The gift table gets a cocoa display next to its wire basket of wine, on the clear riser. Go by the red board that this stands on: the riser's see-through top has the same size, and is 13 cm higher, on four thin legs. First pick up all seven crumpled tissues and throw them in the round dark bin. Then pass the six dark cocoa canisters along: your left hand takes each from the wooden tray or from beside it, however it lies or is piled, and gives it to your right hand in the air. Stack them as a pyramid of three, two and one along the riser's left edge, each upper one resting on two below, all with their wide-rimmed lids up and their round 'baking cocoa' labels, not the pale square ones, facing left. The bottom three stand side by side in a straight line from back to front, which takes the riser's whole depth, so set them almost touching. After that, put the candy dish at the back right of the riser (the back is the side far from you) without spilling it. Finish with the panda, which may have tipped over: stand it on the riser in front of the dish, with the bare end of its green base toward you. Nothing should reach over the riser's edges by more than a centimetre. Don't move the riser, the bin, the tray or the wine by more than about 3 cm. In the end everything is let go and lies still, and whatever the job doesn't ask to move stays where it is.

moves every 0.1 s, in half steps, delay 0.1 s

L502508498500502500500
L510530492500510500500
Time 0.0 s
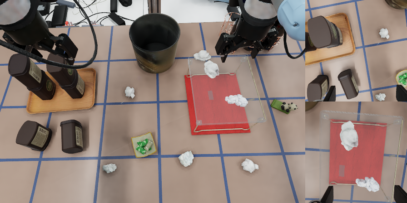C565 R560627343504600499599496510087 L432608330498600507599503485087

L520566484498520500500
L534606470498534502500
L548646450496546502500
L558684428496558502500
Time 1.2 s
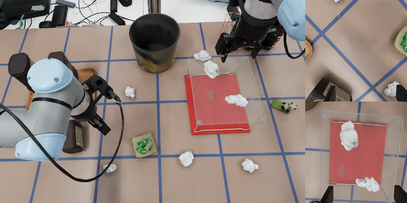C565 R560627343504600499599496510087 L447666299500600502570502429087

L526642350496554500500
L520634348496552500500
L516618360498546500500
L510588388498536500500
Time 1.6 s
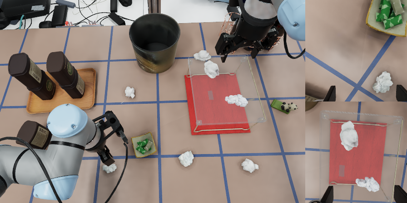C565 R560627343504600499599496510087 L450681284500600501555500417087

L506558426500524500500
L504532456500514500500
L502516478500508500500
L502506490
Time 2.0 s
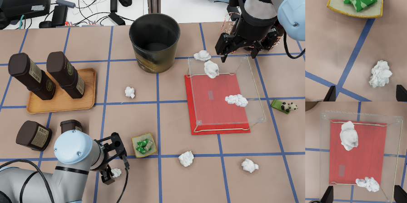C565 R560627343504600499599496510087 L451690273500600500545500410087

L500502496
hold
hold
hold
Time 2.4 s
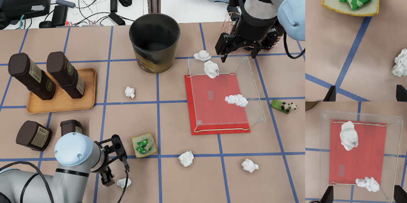C565 R560627343504600499599496510087 L451690272500600500544500410087

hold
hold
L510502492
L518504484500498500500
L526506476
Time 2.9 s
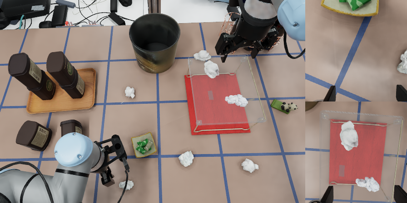C565 R560627343504600499599496510087 L452690272500600500544500410087

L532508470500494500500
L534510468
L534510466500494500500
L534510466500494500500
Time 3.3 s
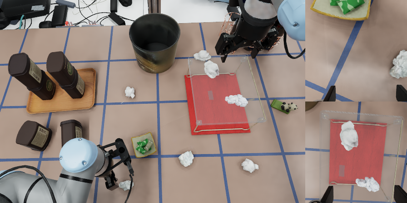C565 R560627343504600499599496510087 L455691268500600500545500411087

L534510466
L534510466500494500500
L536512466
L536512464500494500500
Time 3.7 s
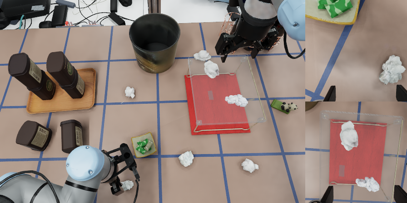C565 R560627343504600499599496510087 L459692265500600500547500412087

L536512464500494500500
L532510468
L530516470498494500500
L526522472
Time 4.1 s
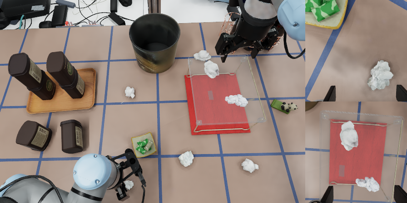C565 R560627343504600499599496510087 L463693261500600500549500413087

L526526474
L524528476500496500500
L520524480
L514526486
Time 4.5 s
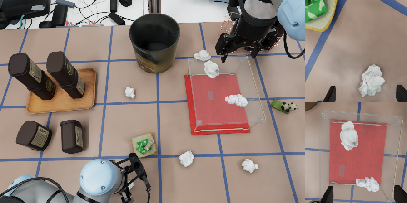C565 R560627343504600499599496510087 L467696258500600500551500414087

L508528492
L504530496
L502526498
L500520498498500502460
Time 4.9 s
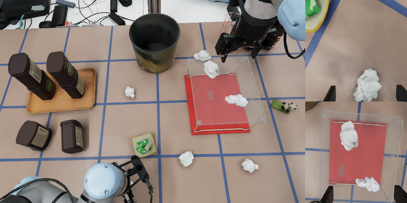C565 R560627343504600499599496510087 L468700257501600500551500414087

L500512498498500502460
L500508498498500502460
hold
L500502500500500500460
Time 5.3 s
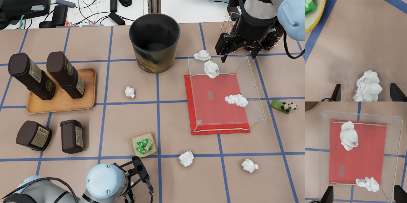C565 R560627343504600499599496510087 L468701256500600500551500414058

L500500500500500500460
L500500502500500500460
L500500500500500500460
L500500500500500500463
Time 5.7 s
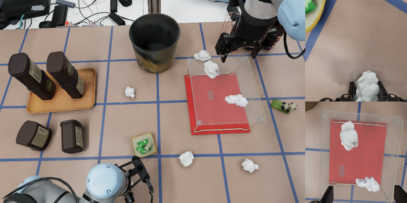C565 R560627343504600499599496510087 L468701257500600500551500414032

L500500500500500500467
L500500500500500500468
L500500500500500500469
L500500500500500500469
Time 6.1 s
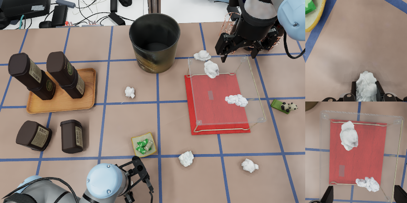C565 R560627343504600499599496510087 L468701257500600500551500414029

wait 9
L500502500
hold
hold
L500490500
L500478500
L500466500
L500456502
L500452500
L500462500
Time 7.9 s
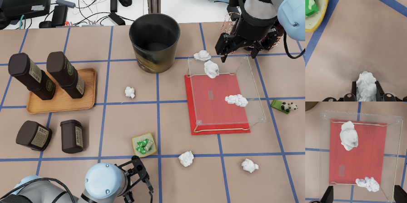C565 R560627343504600499599496510087 L467697256500600500551500414029

L502472500
L502484500
L502490502
L502494502
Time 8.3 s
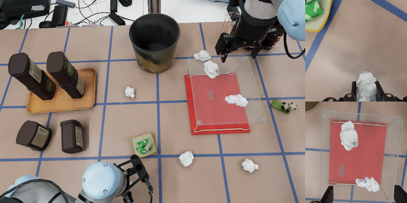C565 R560627343504600499599496510087 L467694256500600500551500414029

L500496502
L500498500
hold
L506494514502498498490
L522480554508492496490
L544458614516484490490
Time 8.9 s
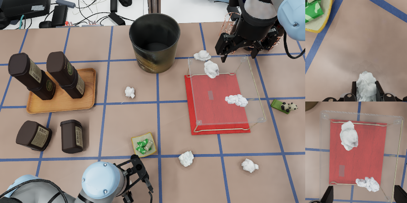C565 R560627343504600499599496510087 L468694257500600500551500414029

L570432688524476482490
L592406760532468476490
L576420720528472478490
L584402768534468474490
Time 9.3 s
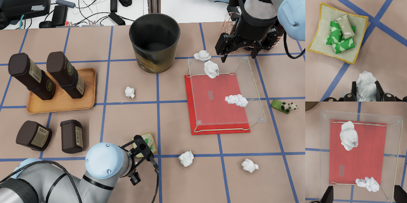C565 R560627343504600499599496510087 L476685280507599511560505420029

L560428700526476480490
L568406756532470474490
L550428696524476480490
L558404758532470472490
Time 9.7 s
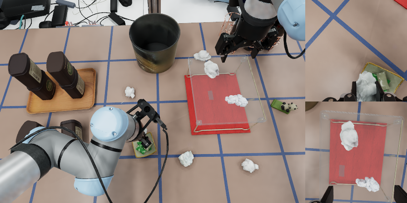C565 R560627343504600499599496510087 L484675308514596524570508429029

L544426698524476478490
L548404756532470472490
L536426698526478478490
L536406748532472472490
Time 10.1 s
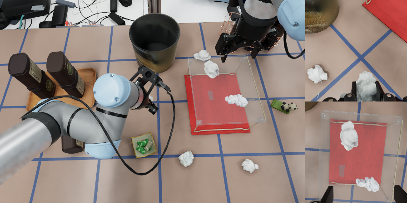C565 R560627343504600499599496510087 L490665336520591537578508438029

L526428690526480478490
L522410732532476472490
L518400754536472468490
L512418706528478474490
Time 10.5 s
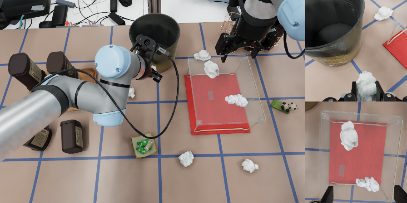C565 R560627343504600499599496510087 L493655362525583550584507447029

L506416714530478472490
L500422698528480474490
L496428680526482476490
L494442644522484480490
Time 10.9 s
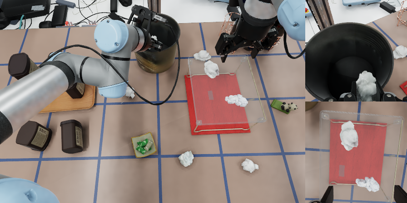C565 R560627343504600499599496510087 L494646385528574561589503455029

L496460596516490486490
L498476558510494492490
L498488530504498496490
L500494516
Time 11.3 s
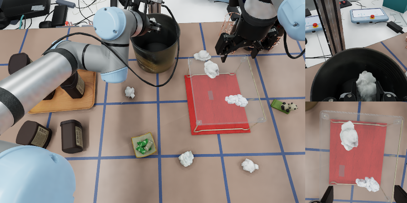C565 R560627343504600499599496510087 L494641398530567568591501459029

L500498508
hold
hold
hold
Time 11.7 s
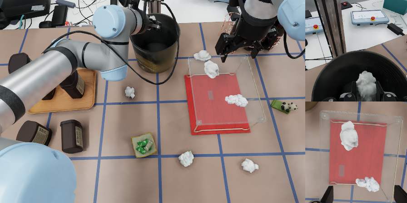C565 R560627343504600499599496510087 L493640400530566569591500460029

L500498500500500498540
L500494500500500500540
L500494500500500500540
L500494500500498500540
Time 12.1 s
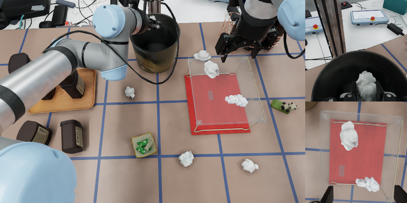C565 R560627343504600499599496510087 L493640400530566568591500459032

L500494500500498500540
L500496500502498500536
L500496498502500500520
L502496498502500500518
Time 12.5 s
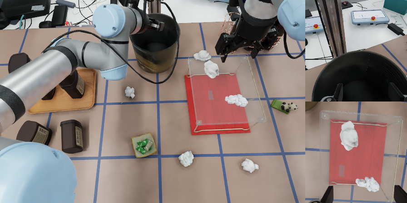C565 R560627343504600499599496510087 L493640400530567568592500460074

L502496498502500500513
hold
hold
hold
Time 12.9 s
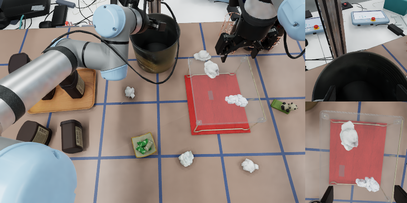C565 R560627343504600499599496510087 L494640400530566569592500460087

L520508476496502500500
L568532412482508502500
L628564314464514508500
L618558324466514508500
L654586228452518516500
L614568282462514512500
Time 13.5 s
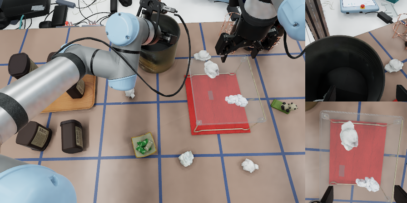C565 R560627343504600499599496510087 L507647381531575558589497455087

L630594186450520522500
L594572250460516518500
L564554308470512514500
L560570232462518524500
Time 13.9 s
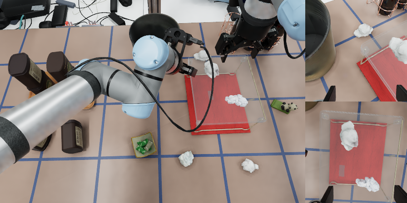C565 R560627343504600499599496510087 L520655353530585543587495450087

L540554288470514520500
L534576190460520532500
L520558254470516526500
L500568200464520534500
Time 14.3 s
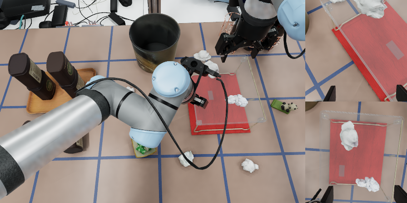C565 R560627343504600499599496510087 L527664319522594526583496445087

L492550274474516526500
L476550260474516528500
L470542300478514524500
L474530354484510518500
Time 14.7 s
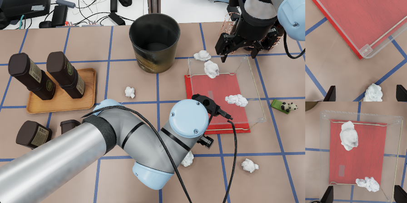C565 R560627343504600499599496510087 L526670293514598515580498440087

L480518406490506512500
L488510450496504508500
L494504474
L496500488
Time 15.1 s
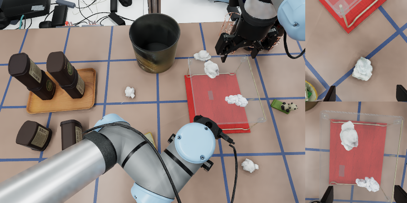C565 R560627343504600499599496510087 L524673279508599509578500437087

L498500494
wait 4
L500510500500504500500
L502522500500508500500
L504534500500512500500
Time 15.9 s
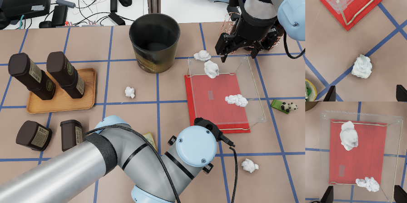C565 R560627343504600499599496510087 L523674278507599510577501436087

L506544500500514500500
L506548500500516500500
L506550502500512500500
L506550502498508500500
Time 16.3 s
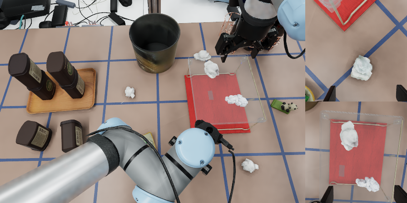C565 R560627343504600499599496510087 L524678278508599509573501432087

L506552504
L504552504
L504552504
L504552504
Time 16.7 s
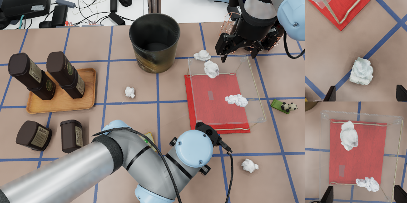C565 R560627343504600499599496510087 L525684278508599509572500431087

L504550504
L504550506
L504550506
L504552506
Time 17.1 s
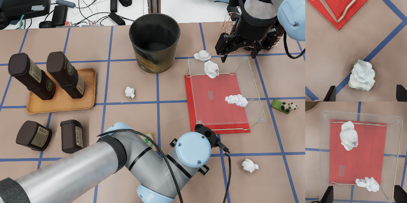C565 R560627343504600499599496510087 L525690279508599508572500431087

L504550506
L504548504
L504546504
L504542504
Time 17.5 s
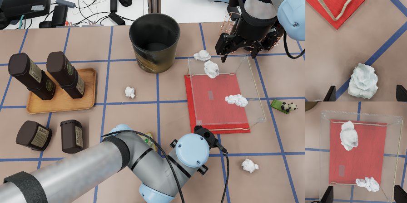C565 R560627343504600499599496510087 L526696279508599508572500431087

L504540504
L502534504
L502524502500500498460
L502516502500500498460
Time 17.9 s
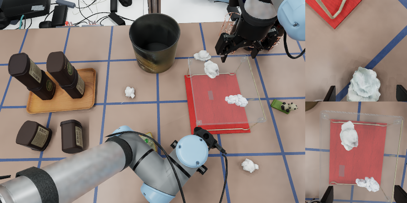C565 R560627343504600499599496510087 L526699280508599508572500431087

L500510500500500500460
L500506500
L500506500500500500460
L500504500500500500460
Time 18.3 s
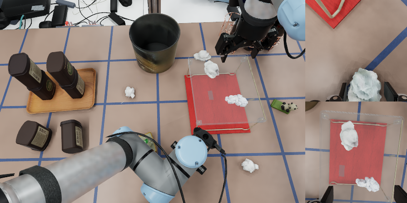C565 R560627343504600499599496510087 L526701280508599509572500431052

L500504500500500500460
L500504500500500500460
L500504500500500500460
L500504500500500500460
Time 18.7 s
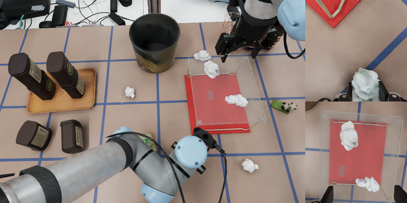C565 R560627343504600499599496510087 L526701280508599509572500431040

L500502500500500500460
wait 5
L500502500
hold
hold
hold
hold
L500502500
hold
L500490500
L500476500
L500464500
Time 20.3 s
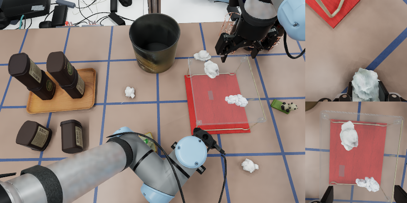C565 R560627343504600499599496510087 L526701280508599509572500431039

L502454502
L502448502
L502458502
L502470502
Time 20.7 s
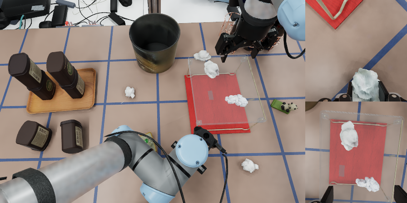C565 R560627343504600499599496510087 L526697280508599508572500431039

L502480502
L502488502
L502490502
L502492502
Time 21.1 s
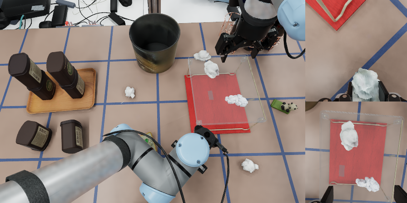C565 R560627343504600499599496510087 L526695280508599508572500431039

L502494502
L500496502
L500496502
hold
L492446530502488494490
L466334590508460484490
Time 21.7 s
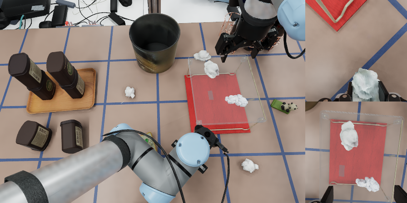C565 R560627343504600499599496510087 L526694280508599509572500431039

L428224634512434474490
L432248620512440476490
L442306588508454482490
L442332566508462484490
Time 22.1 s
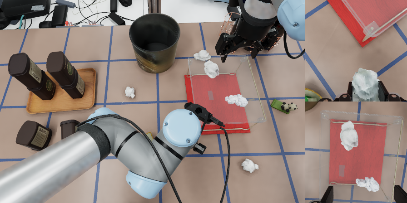C565 R560627343504600499599496510087 L520667294514598516586496449039

L458390540504474488490
L470424526504482492490
L482456514502490494490
L492476508
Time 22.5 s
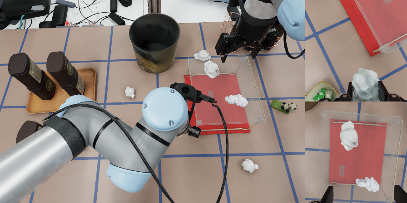C565 R560627343504600499599496510087 L515655298517597519590493457039

L496488504
L498494502
L500496502
hold
